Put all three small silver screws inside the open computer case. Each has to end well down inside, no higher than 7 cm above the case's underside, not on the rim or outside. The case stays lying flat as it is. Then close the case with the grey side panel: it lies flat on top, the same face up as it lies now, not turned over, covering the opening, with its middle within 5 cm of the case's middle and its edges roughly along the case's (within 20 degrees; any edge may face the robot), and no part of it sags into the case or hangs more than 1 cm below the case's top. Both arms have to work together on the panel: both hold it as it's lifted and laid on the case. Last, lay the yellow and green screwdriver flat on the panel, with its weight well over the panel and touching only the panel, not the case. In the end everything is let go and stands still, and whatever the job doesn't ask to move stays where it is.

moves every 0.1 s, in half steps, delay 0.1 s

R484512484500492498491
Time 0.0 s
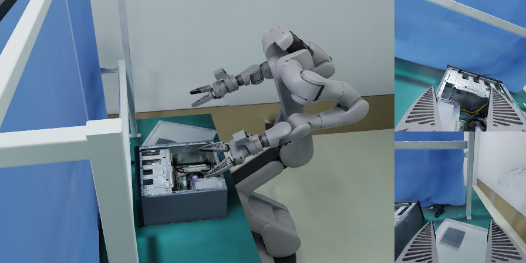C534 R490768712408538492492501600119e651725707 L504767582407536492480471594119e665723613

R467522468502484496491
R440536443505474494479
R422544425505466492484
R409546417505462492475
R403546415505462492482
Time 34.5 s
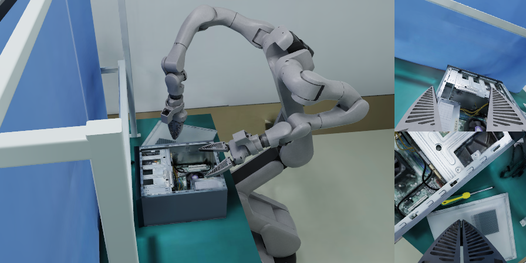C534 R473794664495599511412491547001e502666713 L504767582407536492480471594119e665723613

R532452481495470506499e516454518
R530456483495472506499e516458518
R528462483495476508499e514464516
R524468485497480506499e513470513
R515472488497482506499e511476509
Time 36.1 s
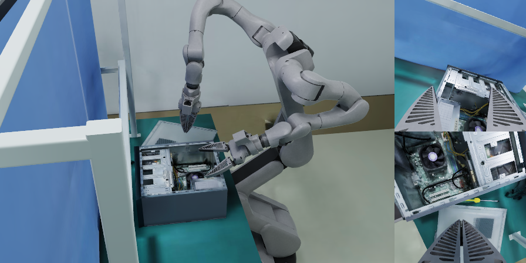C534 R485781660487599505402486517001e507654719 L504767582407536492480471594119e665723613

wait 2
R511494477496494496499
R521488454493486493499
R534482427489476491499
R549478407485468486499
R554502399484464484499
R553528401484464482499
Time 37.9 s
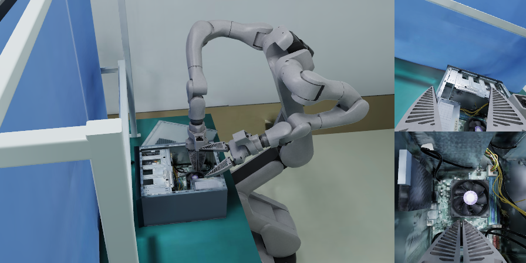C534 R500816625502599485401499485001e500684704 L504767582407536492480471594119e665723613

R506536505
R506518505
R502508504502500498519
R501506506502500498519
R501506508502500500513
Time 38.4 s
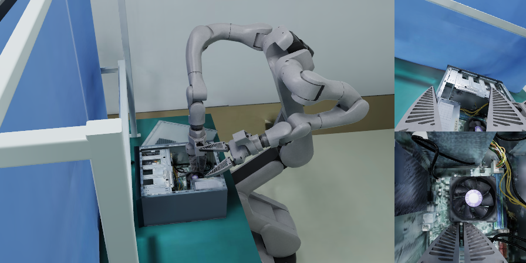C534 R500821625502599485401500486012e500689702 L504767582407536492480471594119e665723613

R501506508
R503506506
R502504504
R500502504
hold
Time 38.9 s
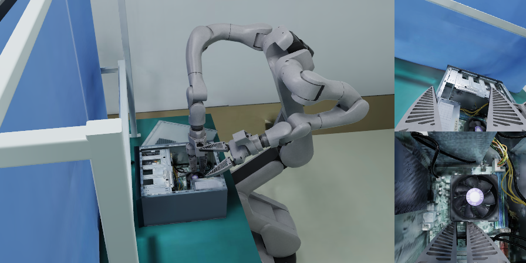C534 R500822625502599486401500485019e500689702 L504767582407536492480471594119e665723613

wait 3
R500476500
R500450500
R496422496 Le510494461
R494408497 Le514490449
R490386499 L491502511494516497494
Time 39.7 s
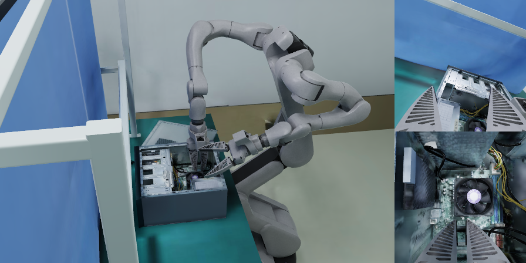C534 R501812626503599487401501485019e500682704 L504766581407536492480470593119e665724608

R488372503 L478500516490528497494
R480364514 L458490532486546496485e460564369
R477364526 L447486538482558496488e431572325
R465392560500506500495 L441486542478564496483
R455420592502514498495 L441486540478562498488
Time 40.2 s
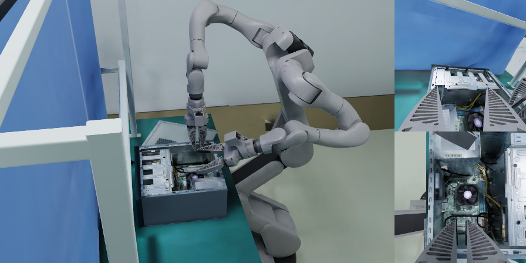C534 R499783631504599487401502486018e503663712 L498767586411542519512481597097e656733583

R449456615504516496492 L444484536478560498484
R448478621504516496495 L448486532476560497490
R454498624505516494500 L448488532476562497483
R458504622502516496500 L448488532476562497488
R467522615502516496492 L437488541474550499484
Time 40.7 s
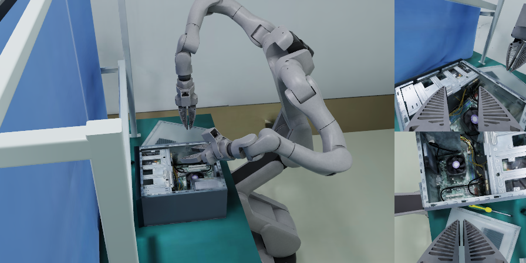C534 R488777662507599492400507499008e509657734 L488767597435552556562493578067e626732545

R473534612500516496492 L427490554472540501490
R484554605501514494500 L433486561475526503489
R493566598501512494500 L433484557479514506494
R502580591503512494500 L441488556483510506490
R506586587502514496500 L444486550483508506494
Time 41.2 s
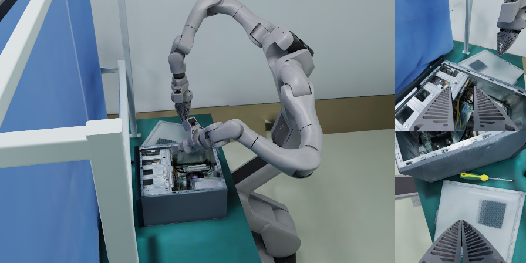C534 R483790692510599495401511512000e516664751 L477771615455564562582502558045e591720531

R506588589502514496500 L444488554483508506491
R508588589501512494500 L441484558485508506494
R513580596500512496500 L433484563483508506489
R523570601500510496500 L430490569483508506492
R528552608500508496500 L423486578483510508487
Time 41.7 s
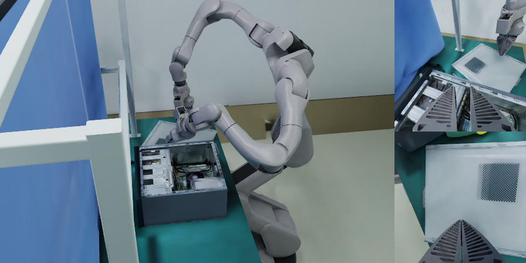C534 R486812718514599497404514523000e522675761 L468776635462573558588508547028e562719536

R534538610500508498500 L424492586481512506491e364460567
R529526600498506500500 L423500596479514504487e362444583
R522520587498506502500e573534548 L415504595477514505491
R507528547e549546532 L429522577473520505489
R503540512 L447542558470526503494
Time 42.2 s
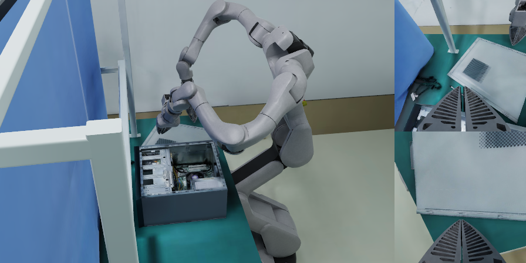C534 R495822745515599498405515527000e535680772 L455783660471583547594516529003e529710558

R504528500 L459564528460534501500
R502510498 L469578509452542501500
R495500493e511520505 L474584497450544500500
R493498493e513524508 L480588496452542501500
R506502499 L486584500468530500500
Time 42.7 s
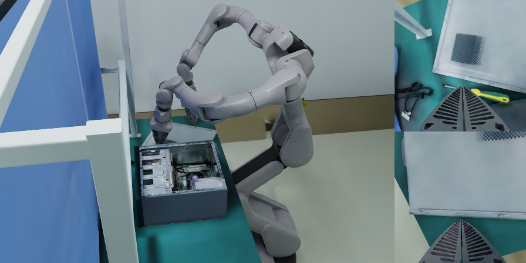C534 R494826746515599498405515528000e538685774 L452807664486598515598516485000e513695591

L489580507484518500500
R498498498 L494572501496506500500
R494498497 L498560500
R494498497 L492534495
L492516495
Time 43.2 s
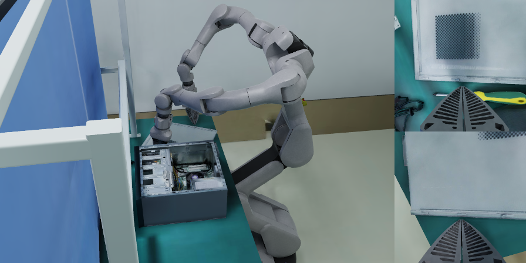C534 R495826746515599497405515529000e539687774 L451823665487599503595513470000e514699610

L491506495
L489506493
L489506493
L489506493
L495504493
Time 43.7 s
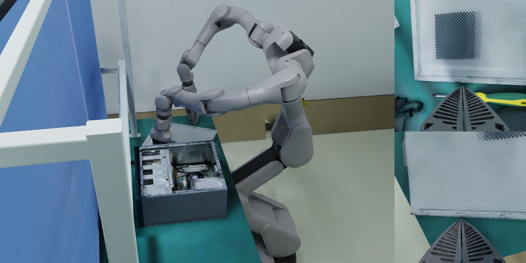C534 R495826746515599497405515529000e539687774 L451824665487599504595514470000e514700610

L498502498
L498500500
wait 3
R502502500 L500504500
R504502500 L500508502
R506504501 L500512504
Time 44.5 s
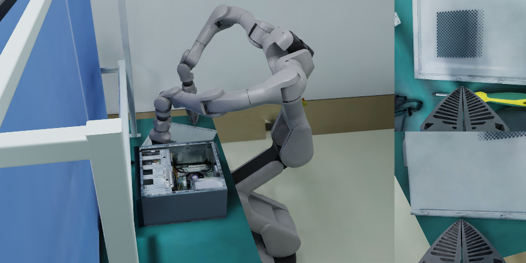C534 R495826746515599497405515529000e539687774 L450825665487599505595514472000e514700609

R506504501 L501512506
R504504502 L501508506
R504508504 L502508502
R504512504 L500510502
R502510502 L500508500
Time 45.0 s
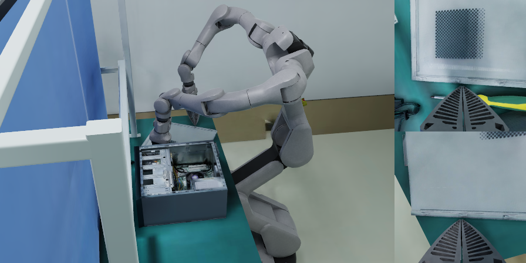C534 R496827746515599497405515529000e539688774 L450827665487599505595514472000e515701611

R498504498 L500504500
R496502498e502512500 L498502500
R496504498e502512500 L498504500
R506506503 L498504500
R502504502
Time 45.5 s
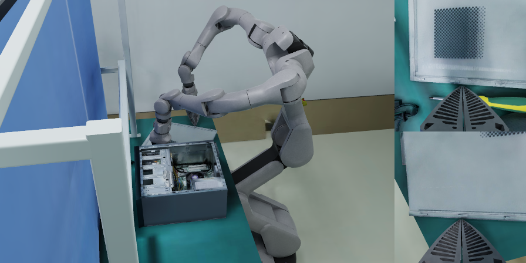C534 R496829746515599497405515528000e540689774 L450828665487599505595514472000e515702612

R498504500 L498502500
R500500500 L500500500
hold
R498498500
R500496500 L498500496
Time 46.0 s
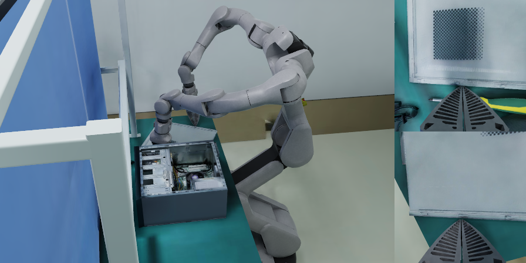C534 R496829746515599497405516529000e540689774 L450829666487599505595514472000e515702612

hold
R496498502
R496498502 L498500500
L498502500
L500504500
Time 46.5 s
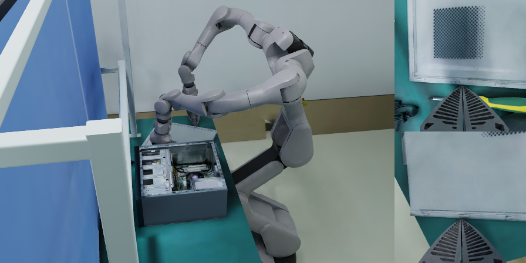C534 R497829746515599497405516529000e540689775 L450829665487599505595514472000e515702612

L502504502
L500500500
hold
L502498500
L502496500
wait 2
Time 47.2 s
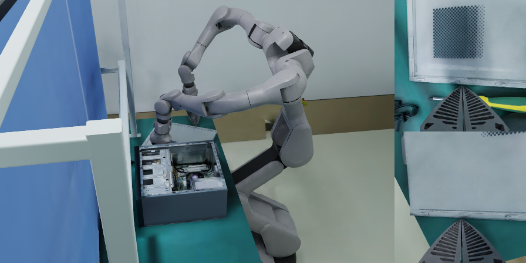C534 R497828746515599497405515529000e540689775 L450829665487599505595514471000e515702611

hold
L500498502
R496502498 L501500506
R494502495 L505500509
R501502492 L507500511
R503504490 L509502511
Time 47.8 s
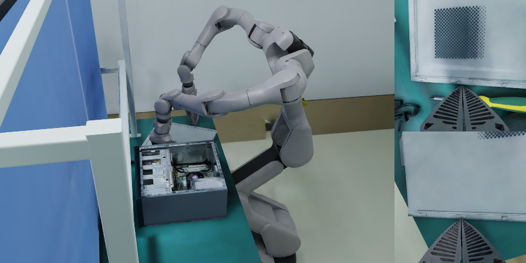C534 R495828745515599497405515529000e539689774 L450828666486599505595514472000e515702612

R503504492 L509502511
R503504492 L511502511
R501504492 L511502511
R503504494 L509502511
R501502490 L511504513
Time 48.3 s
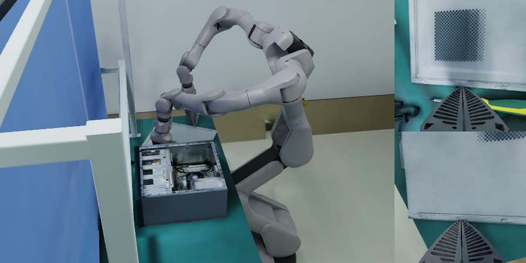C534 R494828744515599497405515529000e538689774 L450828667486599504595514472000e516702613

R499502488 L512504515
R498502486 L514504518
R498502486 L514504518
R498502486 L514504518
R498502486 L514504518
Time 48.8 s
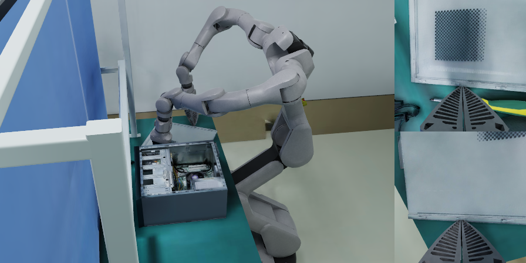C534 R494828744516599499406515529000e537689773 L450828667486599503595515473000e516702614

R498502486 L514504518
R498502486 L514504518
R498502486 L514504518
R500502486 L512504517
R500502486 L514504518
R498502486 L514504518
R498502486 L514504518
R500502486 L514506518
R498504484 L516508520
R494490485 L517494528
R491474487 L518478534
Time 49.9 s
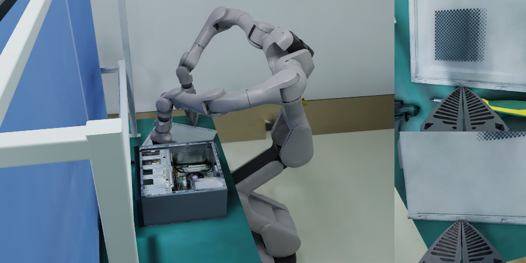C534 R494828744516599499406515529000e537689773 L450828667486599503595515473000e516702614

R491478487 L517482532
R488490483 L519492530
R492498479 L523498531
R493498477 L523498531
R493498477 L523498531504502496500
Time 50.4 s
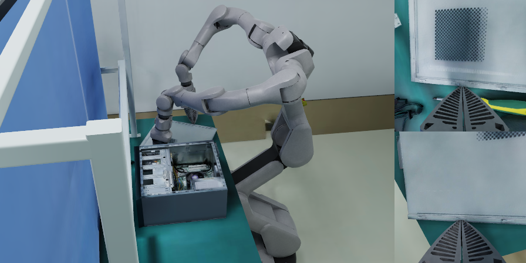C534 R494826745516599499406515530000e537688773 L450826668485599502595515474000e516701614

R491498475494498501500 L521498529504502496500
R493498475494498501500 L521500531504504496500
R493498475494498501500 L521500531504506496500
R493498473494496501500 L521500531504506496500
R493498473494496501500 L521502529504506496500
R493498473494498501500 L521502529504504496500
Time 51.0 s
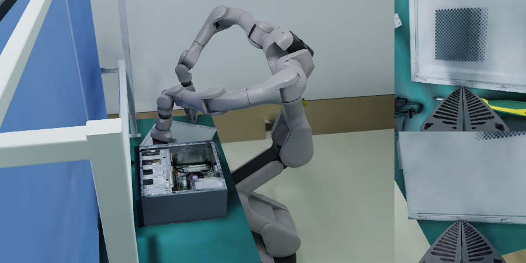C534 R494825745516599500406516530000e537688773 L450825668484599502595516475000e516701614

R493498473494498501500 L521502529505504494500
R493498473494498501500 L521502529505504494500
R493498475494498501500 L523502529505506494500
R493498475494498501500 L525502529505506494500
R493498475494498501500 L525502529505506494500
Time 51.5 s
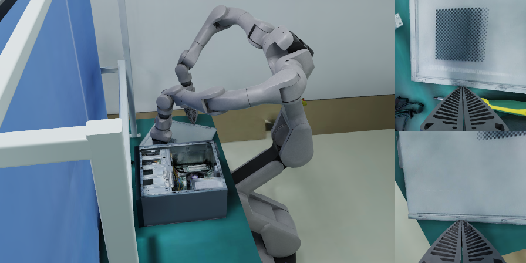C534 R494825745516599500406516530000e536688773 L450825668484599502595516475000e516701615

R493498475494496501500 L525502529505506494500
R495498473494496501500 L523502529505504494500
R493500473494498503500 L523502529505504494500
R493500475494498503500 L525502529505506494500
R493498477494498501500 L525502529505506494500
R493498477 L525502529505506494500
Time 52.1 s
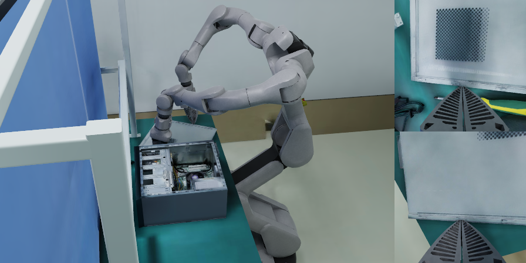C534 R494826745516599499406516530000e537688773 L449825668484599502596516475000e516701615

R493498477496496502500 L525502529505506494500
R495498475496496502500 L525502529505506494500
R495498475494498501500 L525502529505506494500
R493500475494498501500 L525502529505506494500
R493500475494498503500 L525502529505506494500
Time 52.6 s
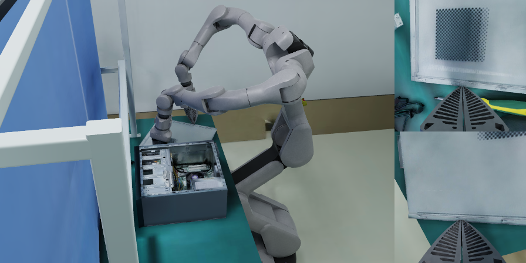C534 R494825745517599500406516530000e536688773 L450825668484599502595516475000e516701615

R493498475494498503500 L525502529504504496500
R493498475494498501500 L525502529505504494500
R491496477496498502500 L523502529505506494500
R491496477494498501500 L523502529505506494500
R493498475494498501500 L525502529505506494500
R491498475494498503500 L525502527505506494500
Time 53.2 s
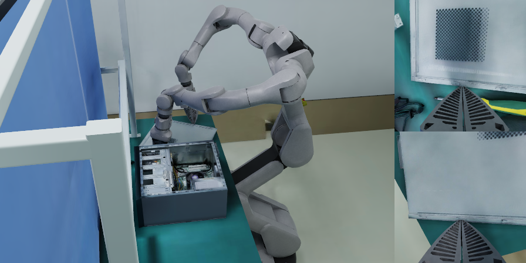C534 R494825745517599500406516530000e536688773 L450825668484599502595516475000e516701615

R491498475494496503500 L525502527505506494500
R493498475494496503500 L525502529505504494500
R491498475496498502500 L523502529505504494500
R491498475494498501500 L523502529504506496500
R493498477494498501500e504500502 L525502529505506494500
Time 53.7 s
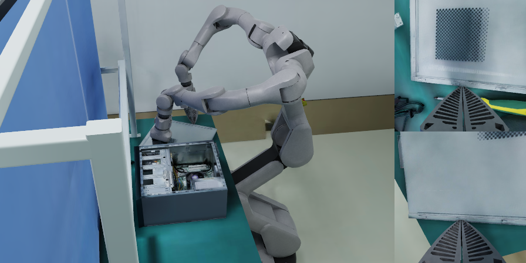C534 R494825745517599500406516530000e536688773 L450825668484599502595516475000e516701615

R493498477494498503500 L525502529505504494500
R493498475494496503500 L523502529505504494500
R493498477496496502500 L525502529505506494500
R491498477 L525502529505506494500
R493498477 L525502529505506494500
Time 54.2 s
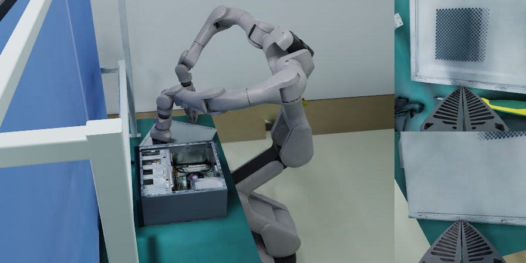C534 R494826745516599500406516529000e537688773 L449825668484599502595516475000e516701615

R493498477494498501500 L525502529505506494500
R493498477494500501500 L525502529505506494500
R493498475494498503500 L525502529505504494500
R493498475494498503500 L525502529505504494500
R491498477494498501500 L525502529505504494500
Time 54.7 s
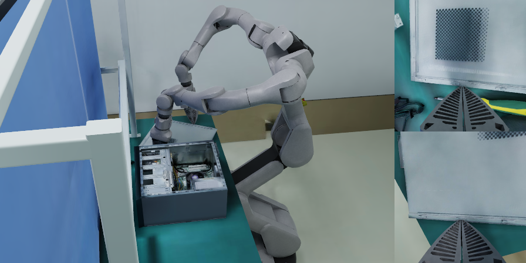C534 R494826745517599499406516530000e537688773 L450825668484599502595516475000e516701615

R491496477 L525502529505506494500
R493498475496498502500 L525502527505506494500
R493498475494498501500 L525502527505504494500
R493498475494498503500 L525502529505504494500
R493498475494498503500 L523502529505504494500
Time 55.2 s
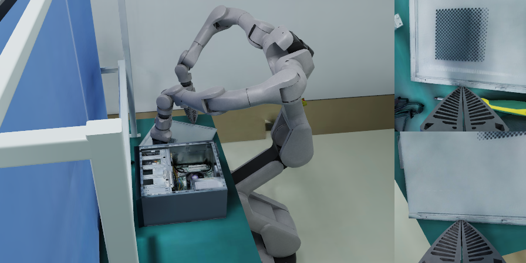C534 R494826745517599500406516530000e536688773 L450825668484599502595516475000e516701615

R491498477496496502500 L525502529505504494500
R490496479 L525502529505506494500
R493498477494498501500 L525502529505506494500
R495498477494498501500 L527502529505506494500
R493498477494498503500 L525502529505506494500
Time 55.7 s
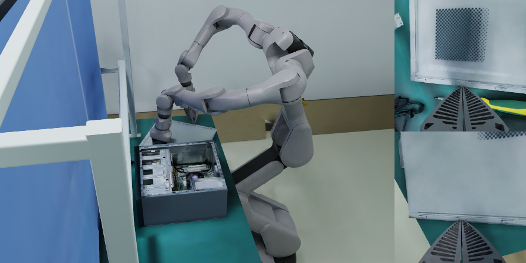C534 R494826745517599500406516530000e536688773 L449825668484599502595516475000e516701615

R493498477494498503500 L525502529505504494500
R486472484496496502500 L526478533505502494500
R479448492496492502500 L528452537505500494500
R464418496494486503500 L528422539504494496500
R454400497493482505500 L530406538504490496500
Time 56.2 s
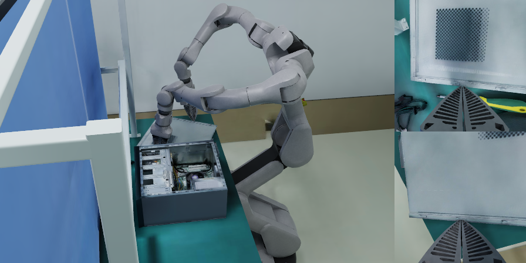C534 R493819747518598501405517527000e538685774 L450819670484599502596516477000e515698614

R443392490493482505500 L529398529505488494500
R441390483493480505500 L531398526505488494500
R447392474493480505500 L537398514505490494500
R454392463491480505500 L538400504505492494500
R467406438492484503500 L538412480505496492500e497424453
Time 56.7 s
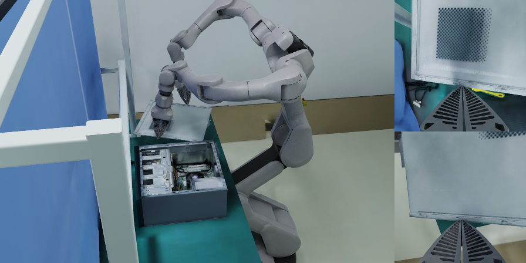C534 R484794751517598503403517515000e540675774 L452794668483598499598517492000e513684609

R479418417494488503500 L536422462505500492500e501424438
R497442403492492501500 L524442450504504496500
R507464404492496501500 L524466450504506496500
R512476413494496499500 L527480457505506494500
R509482417494494499500 L529484455505504494500e513466441
